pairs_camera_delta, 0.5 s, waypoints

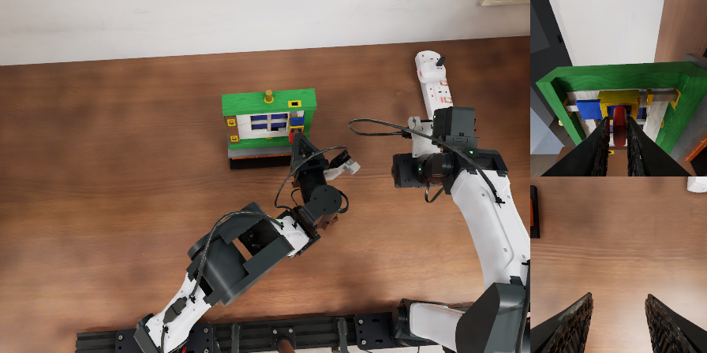R 307 -13 824, -3 1 100, 100 -7 3, 53. L 75 -79 845, -24 -91 34, -7 36 93, 16. Camera 909, -1 -36 -93

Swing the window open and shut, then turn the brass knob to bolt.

R: position x=+0 y=+0 z=+0 rotation rx=+0.0 ry=+0.0 rz=-0.1 grip=+1 | L: position x=+0 y=+9 z=-5 rotation rx=+0.1 ry=+0.3 rz=+0.3 grip=+16
